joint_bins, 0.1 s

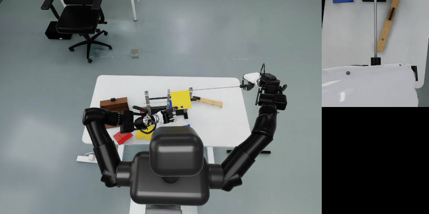R joints 112 -43 -63 34 -49 24 30, 538 -455 298, 0 33 -94, 99 11 4, 18, tips -54 118 196, -56 174 188, -64 128 153, -84 130 144, -104 131 134. L joints -106 27 18 -114 -93 21 -20, 390 -52 280, 66 -73 19, 30 2 -95, 2, tips 38 135 189, 46 172 196, 56 130 159, 76 134 150, 96 137 141. Camera -93 30 1190, 47 2 -88, 3 -100 -1

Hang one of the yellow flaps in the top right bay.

128 128 128 128 128 128 128 0 128 128 128 128 128 128 128 128 128 128 128 128 128 128 128 128 128 129 129 129 128 130 0 128 128 128 128 128 128 128 128 128 128 128 128 128 128 128
